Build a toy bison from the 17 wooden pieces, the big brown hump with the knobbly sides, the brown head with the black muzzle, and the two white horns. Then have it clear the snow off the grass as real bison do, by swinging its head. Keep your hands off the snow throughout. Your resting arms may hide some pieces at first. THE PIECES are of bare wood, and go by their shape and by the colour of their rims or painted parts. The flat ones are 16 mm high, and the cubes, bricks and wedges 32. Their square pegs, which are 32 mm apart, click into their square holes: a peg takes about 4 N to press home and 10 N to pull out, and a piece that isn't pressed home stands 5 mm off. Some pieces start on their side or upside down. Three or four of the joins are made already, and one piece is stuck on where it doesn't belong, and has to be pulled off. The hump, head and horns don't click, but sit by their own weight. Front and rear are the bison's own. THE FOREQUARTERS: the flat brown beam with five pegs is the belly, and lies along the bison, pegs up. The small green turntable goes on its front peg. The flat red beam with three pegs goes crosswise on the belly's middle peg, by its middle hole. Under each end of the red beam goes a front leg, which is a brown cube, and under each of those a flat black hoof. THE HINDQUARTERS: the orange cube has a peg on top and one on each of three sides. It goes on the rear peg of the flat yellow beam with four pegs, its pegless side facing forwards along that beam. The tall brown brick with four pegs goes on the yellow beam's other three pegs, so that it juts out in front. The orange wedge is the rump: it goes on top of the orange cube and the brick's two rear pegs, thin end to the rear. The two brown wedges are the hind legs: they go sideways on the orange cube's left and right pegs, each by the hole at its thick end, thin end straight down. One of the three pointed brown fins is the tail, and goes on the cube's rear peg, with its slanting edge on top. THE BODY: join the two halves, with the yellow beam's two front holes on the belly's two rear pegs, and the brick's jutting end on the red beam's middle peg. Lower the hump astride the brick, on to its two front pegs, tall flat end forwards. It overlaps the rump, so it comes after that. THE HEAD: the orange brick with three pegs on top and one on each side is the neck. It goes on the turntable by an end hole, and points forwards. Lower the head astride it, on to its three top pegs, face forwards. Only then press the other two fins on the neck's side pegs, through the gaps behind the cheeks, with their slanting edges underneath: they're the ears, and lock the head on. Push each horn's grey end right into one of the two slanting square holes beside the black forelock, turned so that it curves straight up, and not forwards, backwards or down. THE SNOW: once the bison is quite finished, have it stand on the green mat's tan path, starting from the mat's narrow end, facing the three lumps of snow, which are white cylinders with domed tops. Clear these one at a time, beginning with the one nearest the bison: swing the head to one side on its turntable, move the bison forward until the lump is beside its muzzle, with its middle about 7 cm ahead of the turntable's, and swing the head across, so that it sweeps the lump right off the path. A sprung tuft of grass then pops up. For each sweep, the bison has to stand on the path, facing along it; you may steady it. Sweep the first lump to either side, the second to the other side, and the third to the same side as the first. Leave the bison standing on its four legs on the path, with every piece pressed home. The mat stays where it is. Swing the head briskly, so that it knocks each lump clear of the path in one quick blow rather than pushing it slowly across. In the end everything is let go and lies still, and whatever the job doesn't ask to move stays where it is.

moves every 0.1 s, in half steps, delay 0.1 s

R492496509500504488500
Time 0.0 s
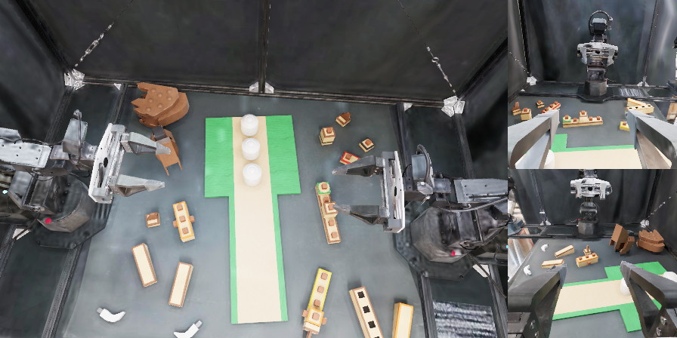C564 R543648315401507507508502600063 L466642322600504497503506600063

R484492518502506478500
R486486519502506478500
R489480517502506485500
R493480515501504491500
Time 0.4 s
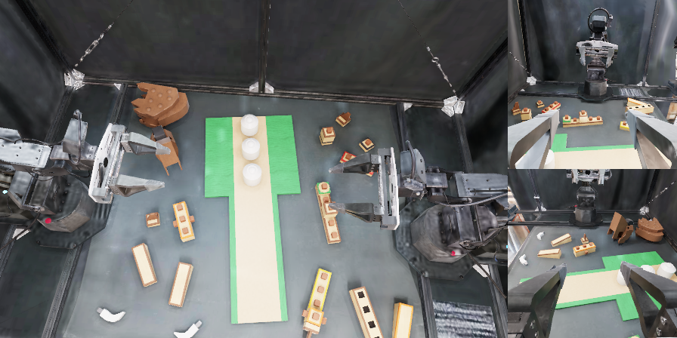C564 R542650316402519509509501600063 L466642322600504497503506600063

R493480515501504494500
R493478519501506487500
R494478525504506479500
R501474529502508471500
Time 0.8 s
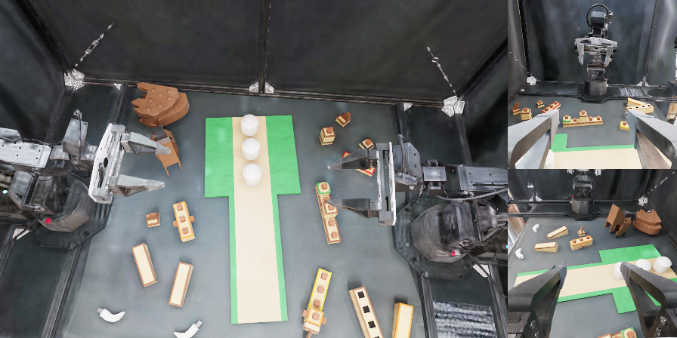C564 R541649318405529511511499599063 L466642322600504497503506600063

R508474533501508465500
R518470532498508461500
R525470532499508460500
R535472527497506460500
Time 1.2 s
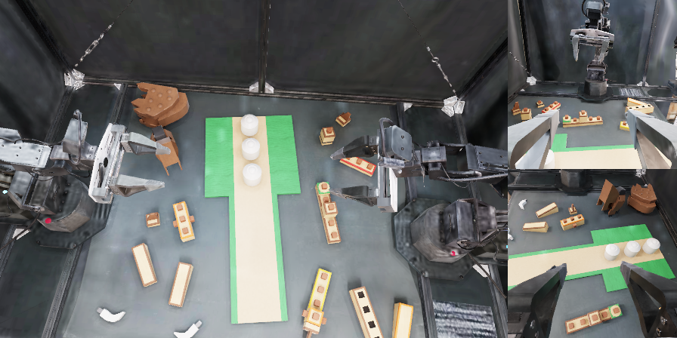C564 R543647323415551514514496599063 L466642322600504497503506600063

R543470525497504460500
R551470520494504461500
R556470516494502461500
R563470509492500460500
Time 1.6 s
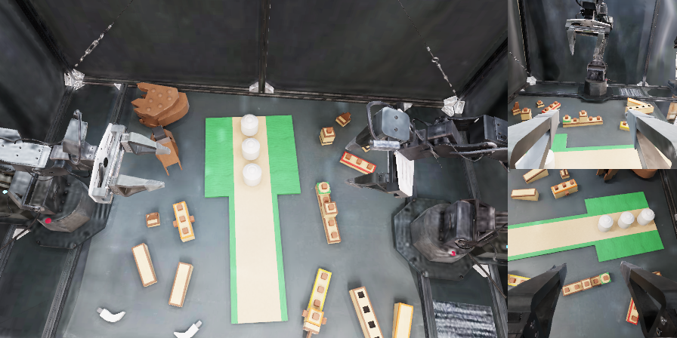C564 R551644326432572514515495599063 L466642322600504497503506600063

R567472506491500461500
R567472502492500464500
R560472498490500470500
R550476496492500476500
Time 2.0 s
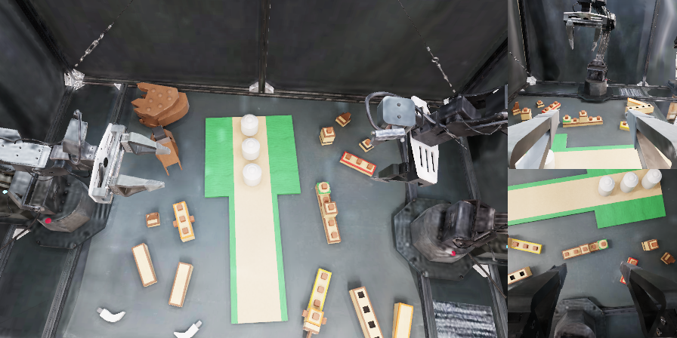C564 R562642327453588508513497599063 L466642322600504497503506600063

R530482497496500488500
R523482498498498492500
R523482498498498492500
R523482498496500491500
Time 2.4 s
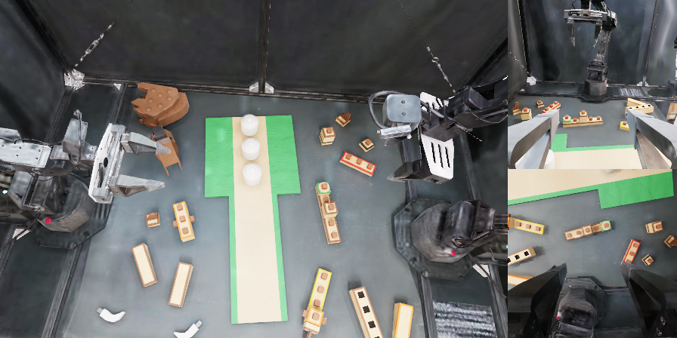C564 R567640326462592505512500599063 L466642322600504497503506600063

R521484497497500493500
R517484499499500494500
R515484498499500494500
R515484498499498494500
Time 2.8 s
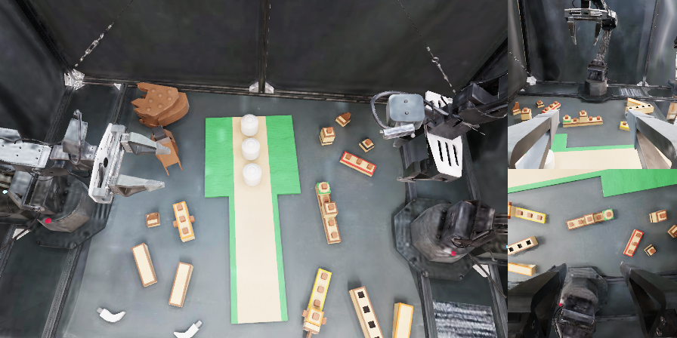C564 R572639325469595502512502599063 L466642322600504497503506600063

R515486498499498494500
R511488502
R503488502
R501488503
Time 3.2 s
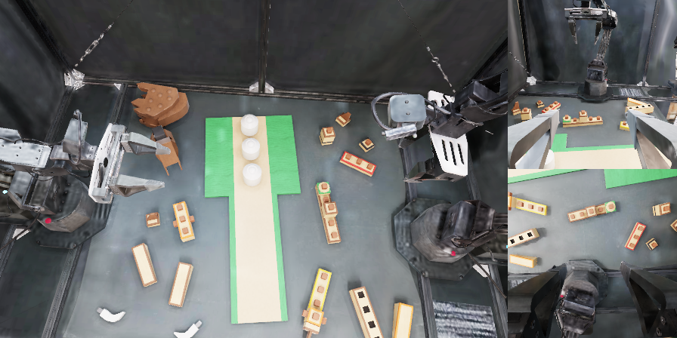C564 R574639325473596501511502599063 L466642322600504497503506600063

R501488503
R501488503
R501488503
R499490502
R499490502
R499490502
R499490502
R499490502
R500490500
R502494501
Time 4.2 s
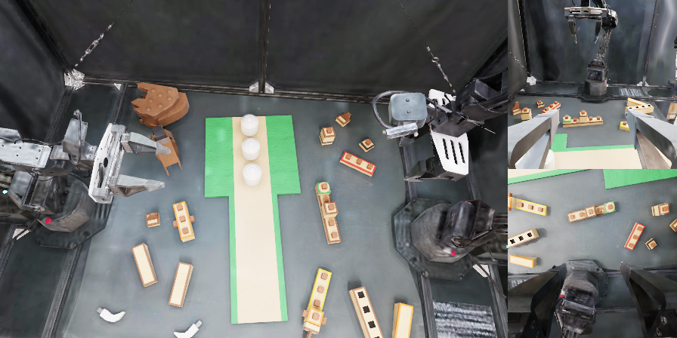C564 R574638325473596501511502599063 L466642322600504497503506600063

hold
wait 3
R471500501501502506500
R441504503502502508500
R421506502502500508500
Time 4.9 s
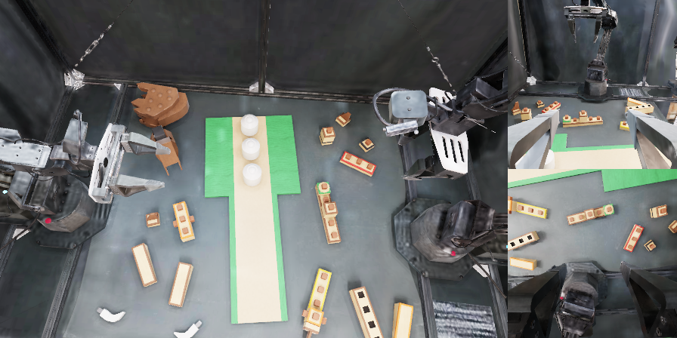C564 R571638325471596502512502599063 L466642322600504497503506600063

R416508502500498507500
R416508502500500507500
R415506504500500507500
R416508502501500506500
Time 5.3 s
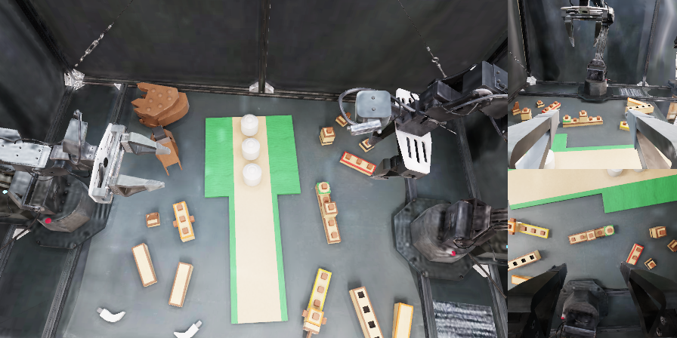C564 R559639326467595502512502599063 L466642322600504497503506600063

R416504502503500507500
R416504502502500508500
R416506502502500508500
R416504502502500508500
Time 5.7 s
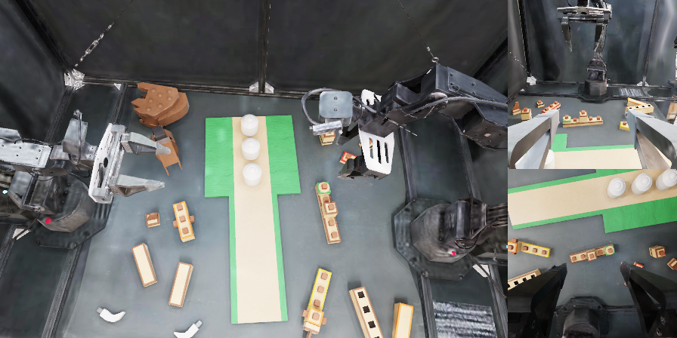C564 R543641327464593502512502599063 L466642322600504497503506600063

R416504499502500508500
R417502500502500508500
R417502500500500507500
R417502500502500508500
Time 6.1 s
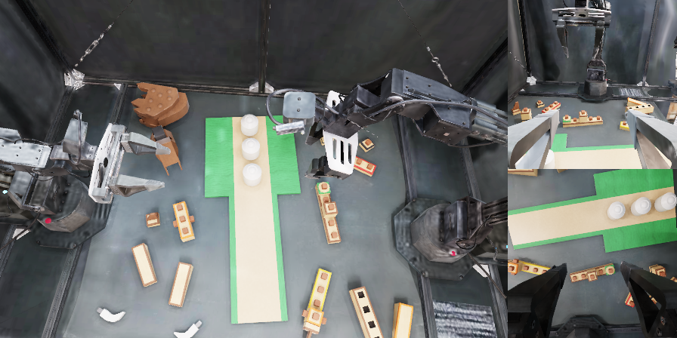C564 R530643328461592503511502599063 L466642322600504497503506600063

R417500497501500510500
R447496495500500507500
R453496496500500507500
R450494497502500508500
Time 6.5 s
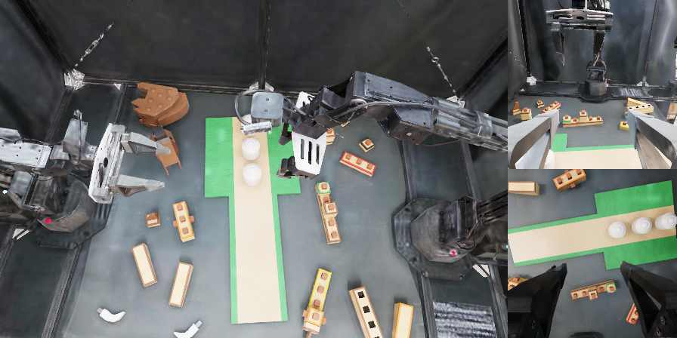C564 R516645328458591503511502599063 L466642322600504497503506600063

R449494494502500508500
R467492493501500506500
R473490495
R474490496501500506500
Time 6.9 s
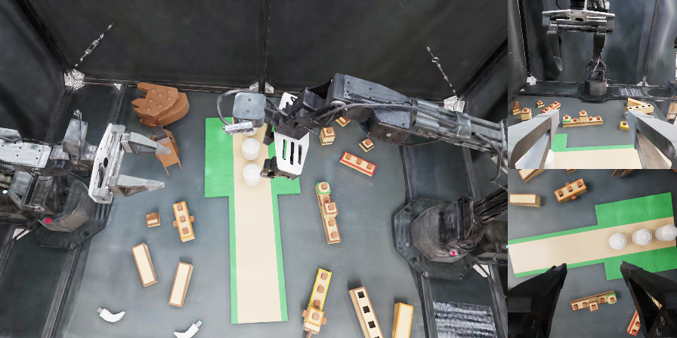C564 R509646329457590503511502599063 L466642322600504497503506600063

R475492494501500506500
R478492493500500507500
R480490494500500507500
R483488494501500506500
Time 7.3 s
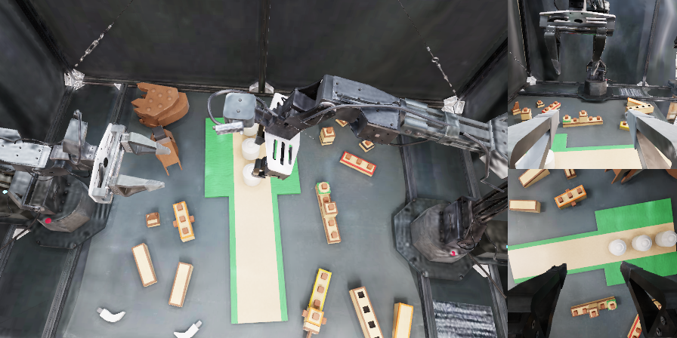C564 R505646329455589504511502599063 L466642322600504497503506600063

R483488494
R484488492
R489488491
R495486492
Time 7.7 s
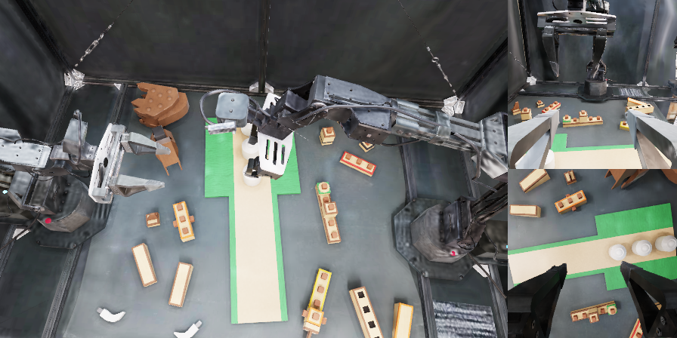C564 R502646329455589504511502599063 L466642322600504497503506600063

R500486493
R501488494
R501488491
R500488493
R501486494
R501488494
R501488494
R501486494
R501486494
R501486494
R501488494
R501488494
R501488491
R519502493494514499500
R536518494488528493500
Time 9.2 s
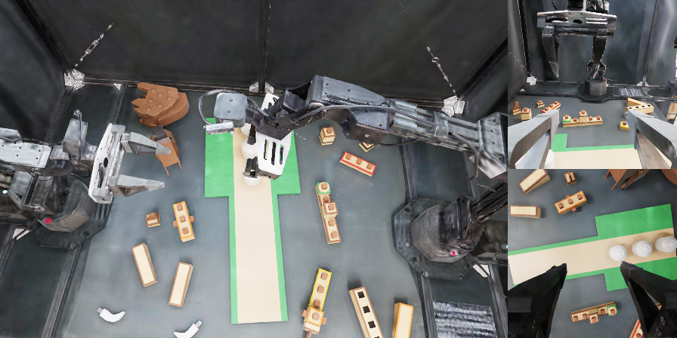C564 R501646329455589504511502599063 L466642322600504497503506600063

R555532494485534486500
R567534495485534486500
R571536495485534486500
R574538499485536486500
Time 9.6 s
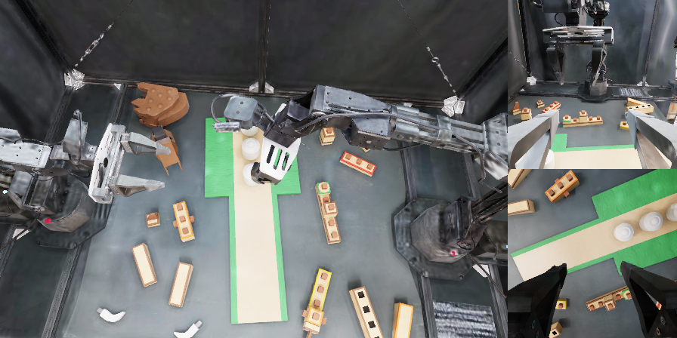C564 R509654329464593503533509594063 L466642322600504497503506600063

R574538502486536484500
R574540502485534486500
R574540502487532487500
R574542502487534487500
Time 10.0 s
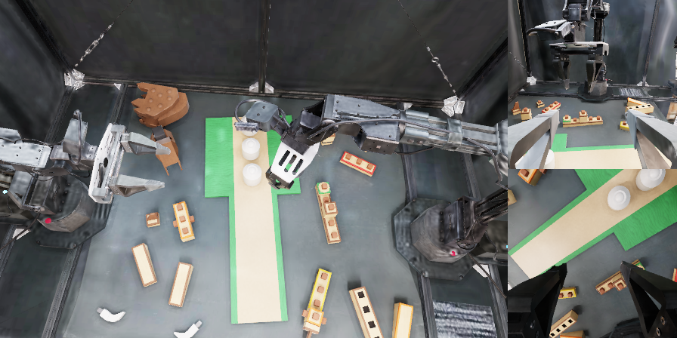C564 R521663329475597501554513583063 L466642322600504497503506600063

R573542501487534487500
R571546500487534487500
R571546500485534486500
R573548501486534484500
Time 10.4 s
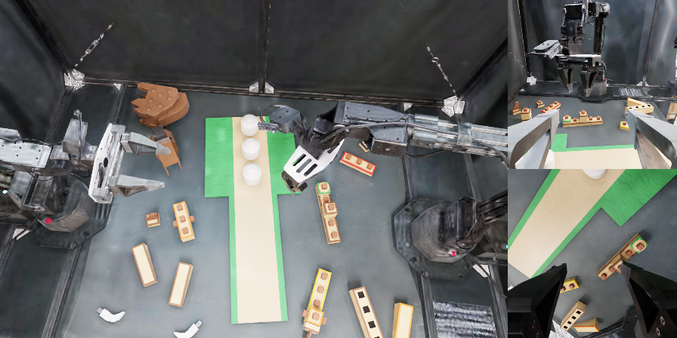C564 R532671329483599497569514571063 L466642322600504497503506600063

R570548501486534484500
R569550498485536483500
R563548497483538485500
R559548497485538483500
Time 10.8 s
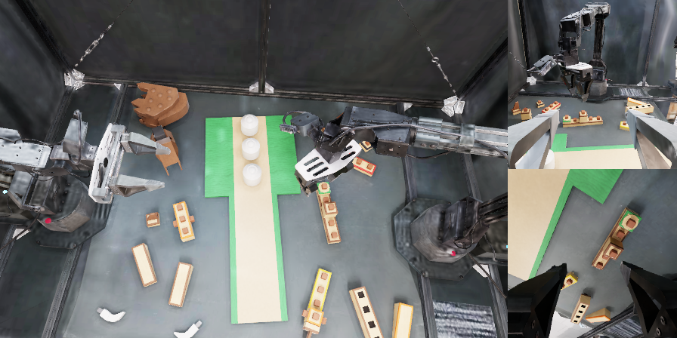C564 R545681329494599489586511550063 L466642322600504497503506600063

R552544497485538483500
R545544495483538482500
R536542494483538482500
R529540495482538479500
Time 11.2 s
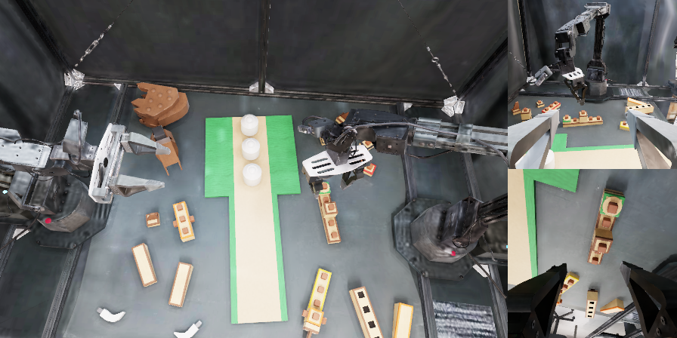C564 R552688328500598480596506528063 L466642322600504497503506600063

R520526494488524485500
R516526493495510492500
R513526491
R513526491499502497500
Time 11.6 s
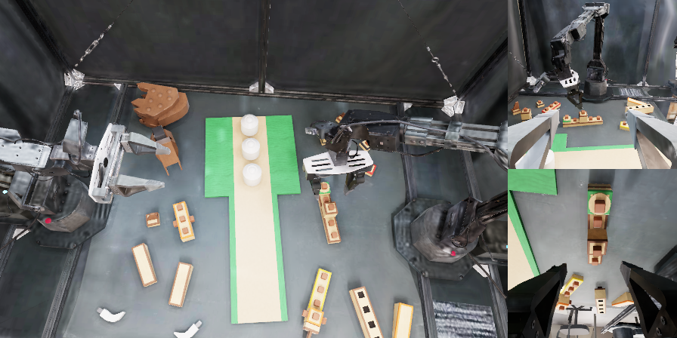C564 R554693328503597474599501514063 L466642322600504497503506600063

R513524491
R510524492
R510522492
R513522491499500494500
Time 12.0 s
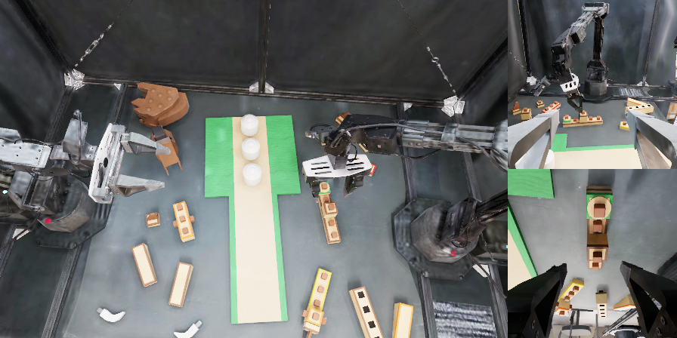C564 R554696328502597474599501513063 L466642322600504497503506600063

R513518491
R511514493
R510508492
R510506492
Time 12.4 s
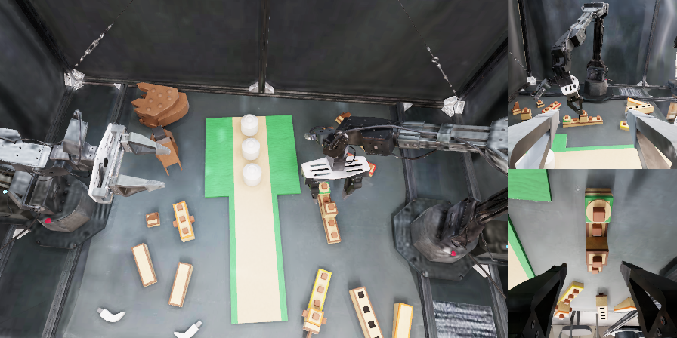C564 R554698328503596474599500513063 L466642322600504497503506600063

R511506493
R511506493
R510504492
R511504493
R510504492
R511504493
R510504492
R510504492
R510504492
R510504492
R510522487
R512536484
R512540481
R512528484
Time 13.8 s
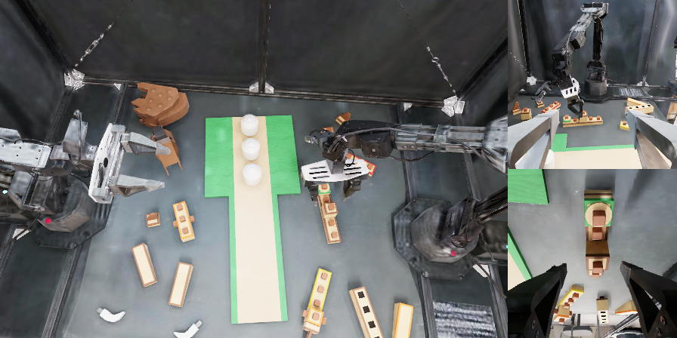C564 R555702327503596474599500512063 L466642322600504497503506600063

R511524486
R513522487
R511522486
R511522486
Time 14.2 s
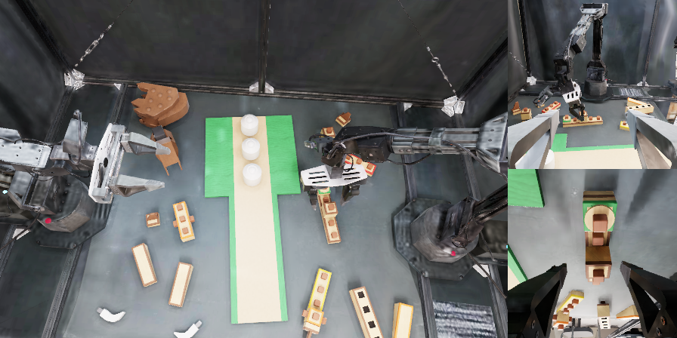C564 R555705326503596474599500512063 L466642322600504497503506600063

R513522487
R511520486
R513520487
R512512489
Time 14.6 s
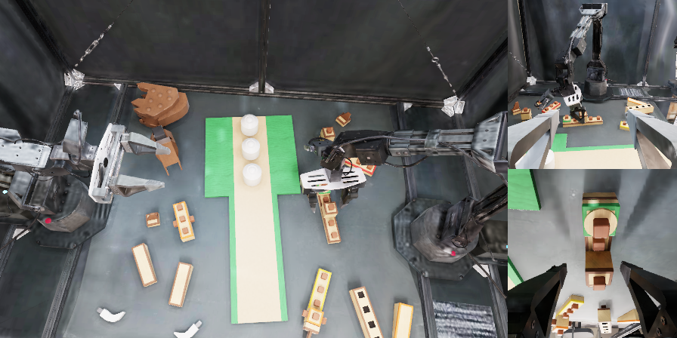C564 R555708325503596474599500511063 L466642322600504497503506600063

R512508489
R513506491
R513504491
R513504491
R513504491
R513504491
R513504491
